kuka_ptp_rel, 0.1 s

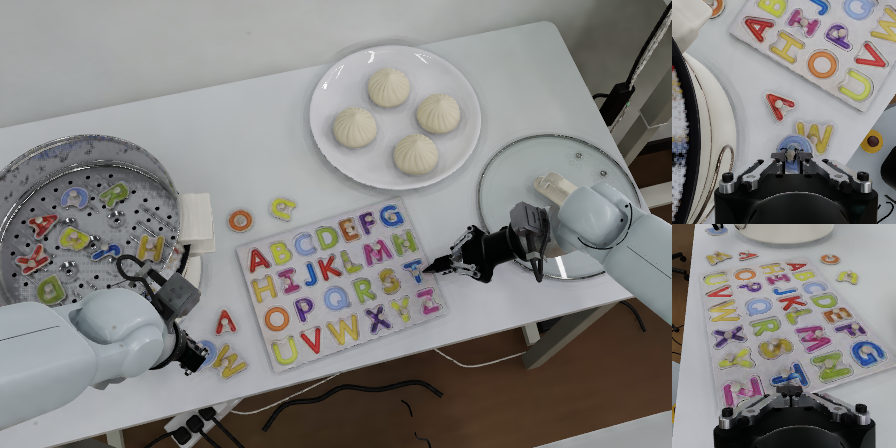R joints -30 36 -28 71 27 4 -52, 462 -221 14, 18 69 -70, 97 -24 1, 0. L joints 140 52 -66 -104 -97 29 -9, 417 167 59, 13 -16 -98, -81 -59 -1, 8. Camera 118 33 1071, 40 -11 -91, -26 -96 0

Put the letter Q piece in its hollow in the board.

L: PTP_REL {A1 1.92, A2 2.65, A3 -2.99, A4 0.41, A5 -9.96, A6 -1.46, A7 -8.36}
L: GRIP(0.0)
